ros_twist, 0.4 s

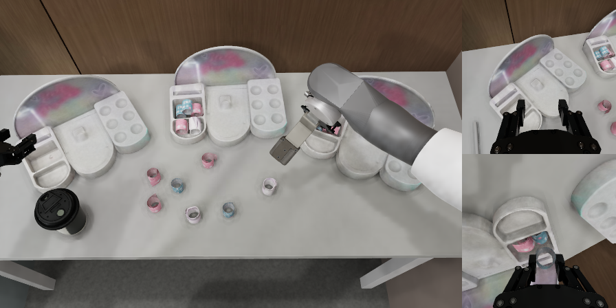R 593 -220 94, 41 -12 -91, 64 74 19, 26. L 479 368 230, 81 -17 -56, -21 -98 -1, 46. Camera 122 -23 833, 46 0 -89, -1 -100 -1

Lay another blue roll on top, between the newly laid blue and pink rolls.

right_twist: {linear: {x: 0.035, y: -0.059, z: 0.002}, angular: {x: -0.71, y: -0.34, z: 0.50}}
right_gripper: {position: 0.015}
left_twist: {linear: {x: 0.000, y: 0.000, z: 0.000}, angular: {x: 0.00, y: 0.00, z: 0.00}}
left_gripper: {position: 0.045}
